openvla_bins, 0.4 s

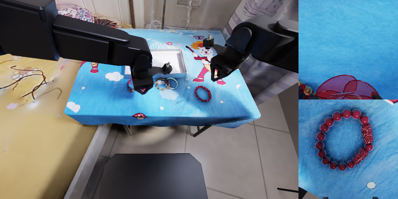R 252 -85 450, 0 50 86, 82 -50 29, 30. L -27 -44 483, -1 51 86, 22 84 -49, 37. Base. Camera 469, 0 -50 -87

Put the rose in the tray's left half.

128 128 128 128 128 128 75 130 91 145 129 128 127 81 128 128 128
